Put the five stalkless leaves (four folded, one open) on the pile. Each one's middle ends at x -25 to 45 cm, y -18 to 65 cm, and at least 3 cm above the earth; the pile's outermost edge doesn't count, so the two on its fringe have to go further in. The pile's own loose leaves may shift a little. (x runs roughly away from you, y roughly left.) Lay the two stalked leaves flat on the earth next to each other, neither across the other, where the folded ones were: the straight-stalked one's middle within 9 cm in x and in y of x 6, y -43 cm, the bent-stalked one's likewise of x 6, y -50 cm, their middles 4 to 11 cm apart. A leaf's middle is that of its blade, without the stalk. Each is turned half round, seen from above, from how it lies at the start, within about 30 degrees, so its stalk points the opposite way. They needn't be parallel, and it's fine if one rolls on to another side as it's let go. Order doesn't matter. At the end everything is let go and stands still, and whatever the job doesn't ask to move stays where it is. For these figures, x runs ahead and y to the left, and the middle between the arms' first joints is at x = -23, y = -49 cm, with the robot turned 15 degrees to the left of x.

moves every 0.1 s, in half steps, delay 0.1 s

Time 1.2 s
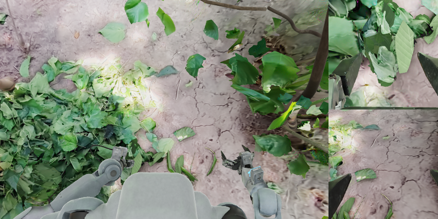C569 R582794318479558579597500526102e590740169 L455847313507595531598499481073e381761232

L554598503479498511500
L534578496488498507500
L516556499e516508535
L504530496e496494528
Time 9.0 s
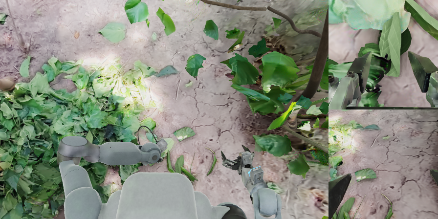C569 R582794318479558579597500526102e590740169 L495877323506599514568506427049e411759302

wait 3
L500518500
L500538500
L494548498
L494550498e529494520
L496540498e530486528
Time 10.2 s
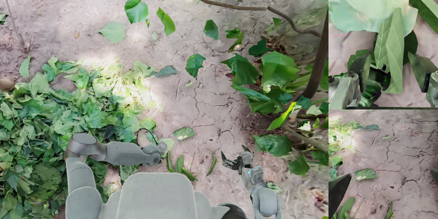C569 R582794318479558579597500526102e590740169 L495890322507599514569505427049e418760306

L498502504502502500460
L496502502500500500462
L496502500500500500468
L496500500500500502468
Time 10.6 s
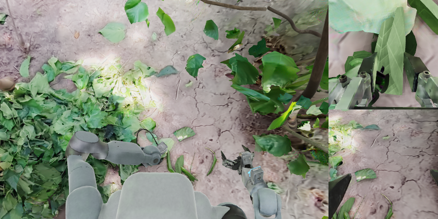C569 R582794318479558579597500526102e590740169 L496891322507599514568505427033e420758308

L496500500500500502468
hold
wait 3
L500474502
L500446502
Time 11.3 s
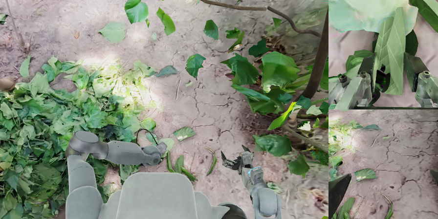C569 R582794318479558579597500526102e590740169 L495890322506599514568506427033e419757308

L493406512
L483380519500500496490e448420527
L460386542504486496490e437412518
L439402560506474496490
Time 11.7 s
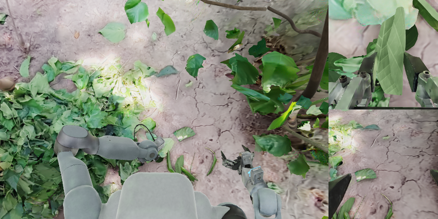C569 R582794318479558579597500526102e590740169 L490871326506599514571506429033e410747310

L418430569506468494490
L413446581508468494490
L405468582508466494490
L403478586508466494490
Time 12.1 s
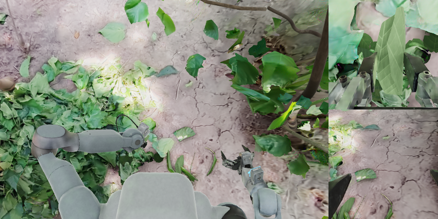C569 R582794318479558579597500526102e590740169 L474859338505598518583506445033e396736307

L395486588506466496490e456468471
L397486592508466494490
L393488593508466494490
L391492589508464494490
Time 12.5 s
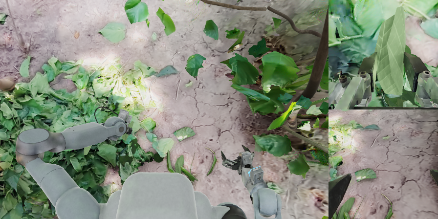C569 R582794318479558579597500526102e590740169 L451856357505597524595503469033e386730300

L393498591508470494490
L395504588506476494490
L412520571504486498490
L431532554502494502490
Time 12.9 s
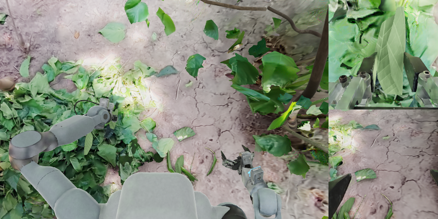C569 R582794318479558579597500526102e590740169 L431856374505596529599499488033e383728297

L467536522
L486532507
L500518500500500500514
L502506500500500500514
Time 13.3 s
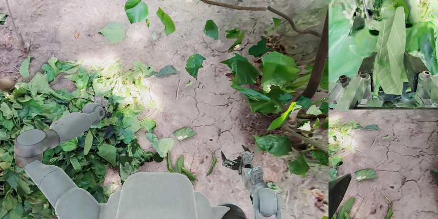C569 R582794318479558579597500526102e590740169 L424862379503596529599500490033e385731298

L502500502500500500512
L502500502
hold
hold
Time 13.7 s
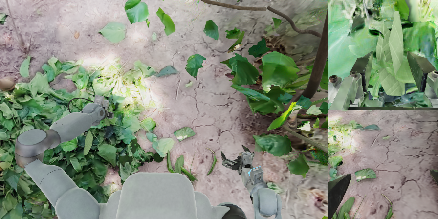C569 R582794318479558579597500526102e590740169 L424862379503596529599500490045e385731298

L506474498
L508448496
L546438471
L587444445500498498500
L622472425496496496500
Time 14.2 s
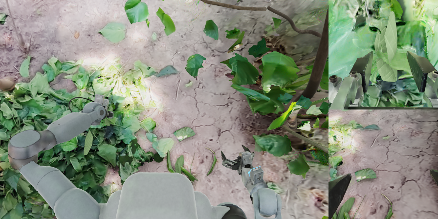C569 R582794318479558579597500526102e590740169 L429853375501596529600501492045e383728297

L624494422496492496500
L623514416494490498500
L617522415492490498500
L617522419494490498500e545572511
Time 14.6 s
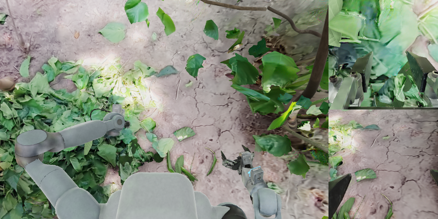C569 R582794318479558579597500526102e590740169 L452853360500597525600501500045e387732299

L611524419494490500500e551582507
L617526415492488498505
L615524419492488498505
L611526421494488500500
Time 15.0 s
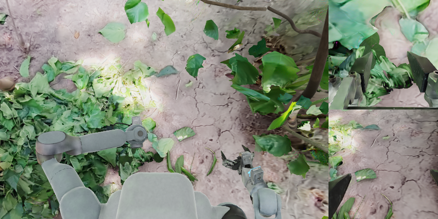C569 R582794318479558579597500526102e590740169 L475858343497598521600502508048e399747303

L609528421494488502500e584574503
L607532419492488502500e590574497
L605534422492486500500
L596546430496488500500
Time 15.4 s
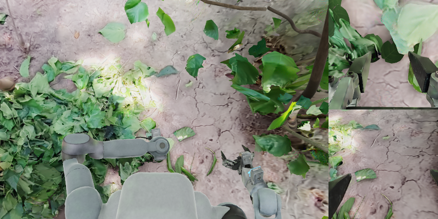C569 R582794318479558579597500526102e590740169 L498863327494599516598504517050e417760304

L588556435496488502500
L551560455496494502500
L521558481
L498536498
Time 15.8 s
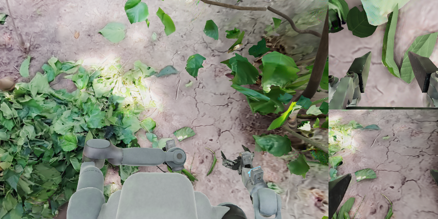C569 R582794318479558579597500526102e590740169 L514872316493599513597504522050e433769302

L500512496
hold
hold
L502520504
L504542506
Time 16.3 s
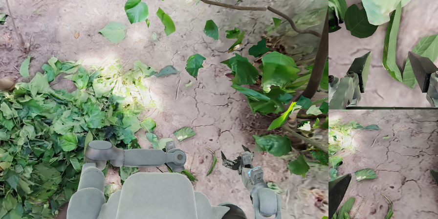C569 R582794318479558579597500526102e590740169 L513877315492599513597505523050e434771301

L500552502
L498552500
L498542500
L496534500
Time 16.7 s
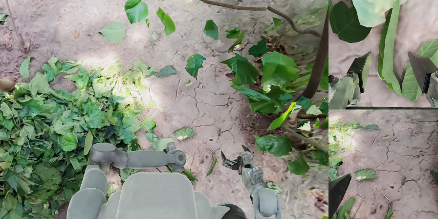C569 R582794318479558579597500526102e590740169 L514887316493599513597504523050e438774298

L498522500
L498516498
L500508498500500500460e501510488
L500504498500500500460e499508490
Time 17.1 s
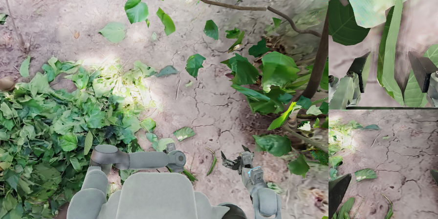C569 R582794318479558579597500526102e590740169 L514891316492599513597504523044e440775297

L498502498500498500462
L496500502500498500470
L498500500500500500470
L498500500500500502470
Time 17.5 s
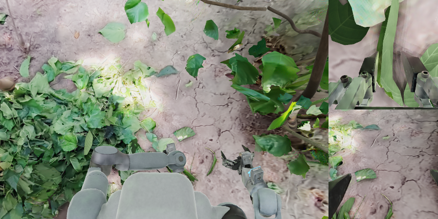C569 R582794318479558579597500526102e590740169 L514891316493599513597504523031e440776296

hold
hold
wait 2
L498476500
L498452500
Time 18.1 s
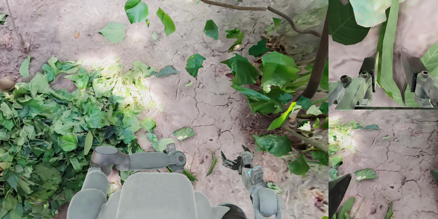C569 R582794318479558579597500526102e590740169 L514890316492599513597505523031e439775296

L477422509
L453402515
L419416525502506496490
L407434526504514494490
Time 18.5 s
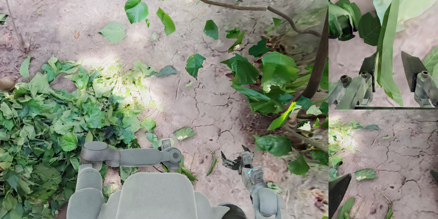C569 R582794318479558579597500526102e590740169 L505876318491599513597506523031e427769299

L387458527504518496490
L389468527506520496490e380450467
L381480525506518498490e385452453
L385486523506518496490
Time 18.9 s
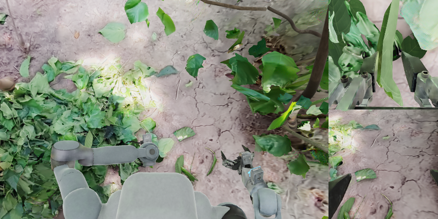C569 R582794318479558579597500526102e590740169 L481868325495598518599503510031e402758296

L383486525506520496490
L379486527506520498490
L377488527508518498490e420442433
L377490527508518498490e427446426
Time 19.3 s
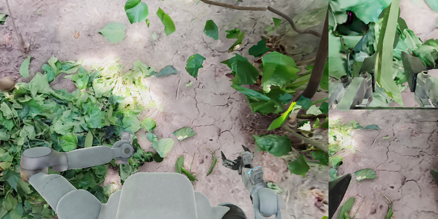C569 R582794318479558579597500526102e590740169 L459866330501598522600500497031e384746288

L375494524506516500490
L374494530506516500490
L376502530506512500490
L373512528504508502490e475472457
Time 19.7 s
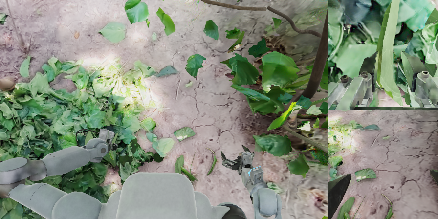C569 R582794318479558579597500526102e590740169 L431864336507596528598498482031e371734274

L403526518e488494475
L427536516
L466534508
L484528503
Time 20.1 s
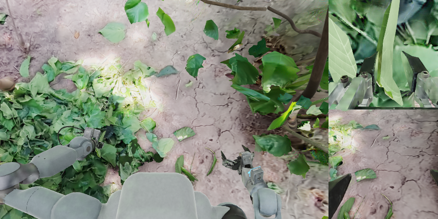C569 R582794318479558579597500526102e590740169 L414869340507596529598499479031e369732269

L500516498500500500514
L500504500500500500514
L500500500500500500512
hold
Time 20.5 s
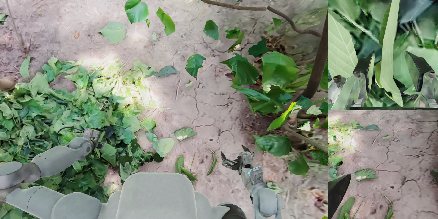C569 R582794318479558579597500526102e590740169 L413872340507596529598500479042e369733270

hold
hold
L504476500
L506452500
L548434495
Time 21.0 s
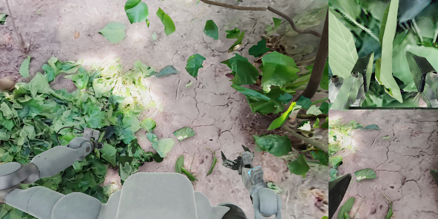C569 R582794318479558579597500526102e590740169 L413871339506596528598500479043e369732269

L591432487
L631452476498506496500
L637474474496506498500
L641492472494506498500
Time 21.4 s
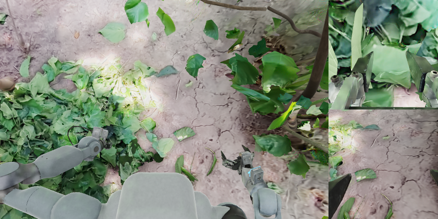C569 R582794318479558579597500526102e590740169 L430859336505596527598501479043e369732270

L636500470494506496500e542568536
L630506470494506498506e548574533
L628508468494506498506
L632508470494506498509
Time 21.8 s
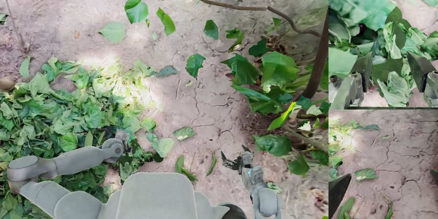C569 R582794318479558579597500526102e590740169 L457859330506597523597500475047e379745279

L629508472494504498506
L629508472496504498508
L623510475496504498505
L624512470494504498506
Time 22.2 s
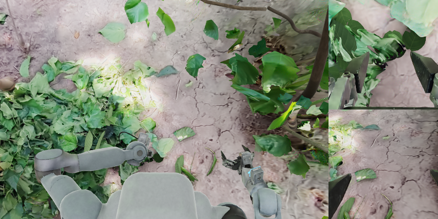C569 R582794318479558579597500526102e590740169 L484861324508598519596498472056e395759288

L621514473494504500500e601560522
L622518471494504500500e607556516
L620522471492504500500
L613532475494504500500
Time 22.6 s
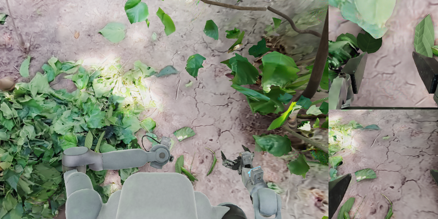C569 R582794318479558579597500526102e590740169 L507863319509598515595496469061e413769293

L603544478
L559552486
L526554492
L498536502
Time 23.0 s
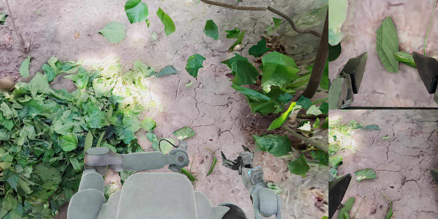C569 R582794318479558579597500526102e590740169 L529872314510599513594495467061e434776294

L498512498
hold
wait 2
L504524500
L506548500
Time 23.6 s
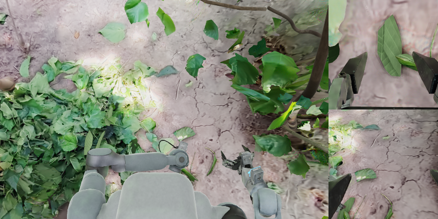C569 R582794318479558579597500526102e590740169 L529875314509599513594496467061e435777294

L502562496
L498562498
L496548498
L494536498
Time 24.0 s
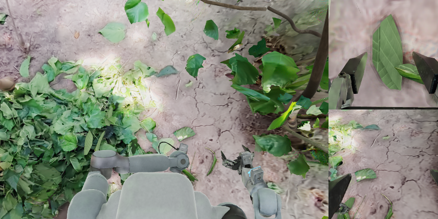C569 R582794318479558579597500526102e590740169 L530886314509599513594495467061e439779292

L498524500
L498516498
L500508498500500500460
L500504498500500500460
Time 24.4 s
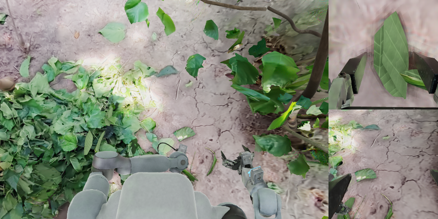C569 R582794318479558579597500526102e590740169 L529890314509599513594496467055e441780291

L502500500500500500460
L502500498498500500460
L500500498498500500460
L500500498500500500460
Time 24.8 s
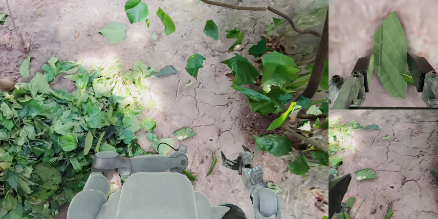C569 R582794318479558579597500526102e590740169 L530891314509599512594496467042e441780291

hold
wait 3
L478488505
L457476513
L424450529
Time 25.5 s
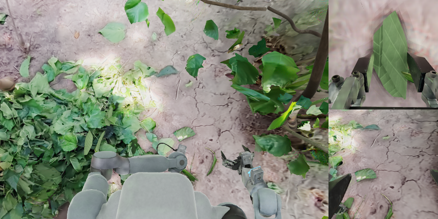C569 R582794318479558579597500526102e590740169 L528890314509599512594495467042e439779291

L410430533
L400424536504496500490
L400426530506492500490
L393444526508490498490e394464470
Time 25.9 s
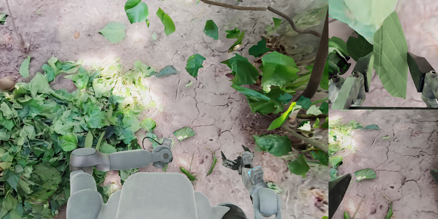C569 R582794318479558579597500526102e590740169 L506877320507599514595497470042e417772292

L385460527508490498490e395462458
L379472521506490500490
L379474523508490500490
L377478523510490499490
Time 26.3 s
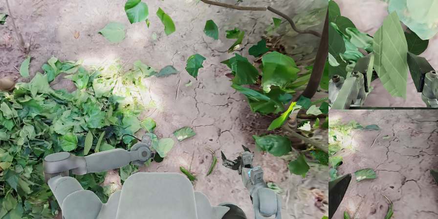C569 R582794318479558579597500526102e590740169 L480870326506598519597499477042e396763285

L375482524508488500490
L375486522508488500490e430450438
L373488526510488499490e436452436
L373498518506490500490
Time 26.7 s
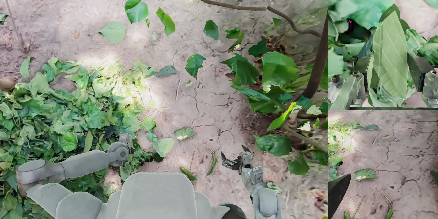C569 R582794318479558579597500526102e590740169 L454867331505596526599499485042e380751275

L373504524504492500490
L397520522
L421534517
L460534506e501510490
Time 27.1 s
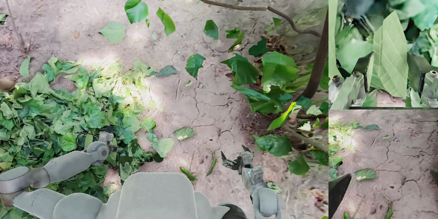C569 R582794318479558579597500526102e590740169 L432869334505596529599499489042e372743267

L478530501e506516494
L500514502500500500514
L500504504502500500514
L498500504502500500512
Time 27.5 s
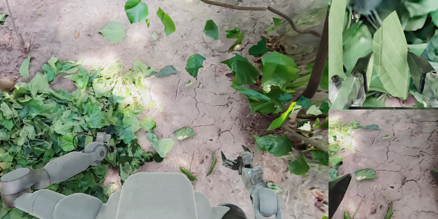C569 R582794318479558579597500526102e590740169 L429874335504596529599499489047e373744266

hold
hold
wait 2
R489518511500496496500 L498474500
R475536522498494492500 L498448500
